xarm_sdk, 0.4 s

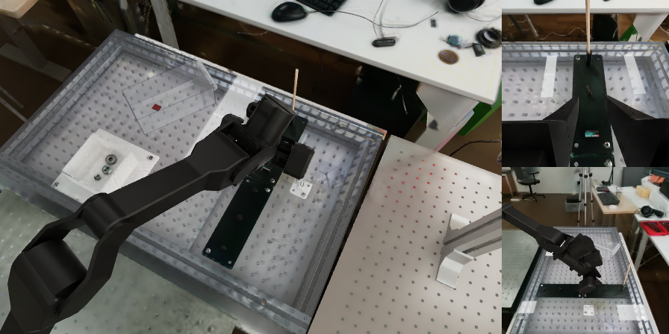R 632 -16 73, 67 15 -73, 22 -98 0, 31. Camera 320 -219 685, 34 29 -89, 64 -77 0
arm.set_servo_cartesian([632.2, -15.8, 72.6, 179.7, -43.3, 12.9])
arm.set_gripper_position(310)

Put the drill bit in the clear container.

arm.set_servo_cartesian([643.2, -14.6, 62.3, 179.7, -43.1, 12.8])
arm.set_gripper_position(305)
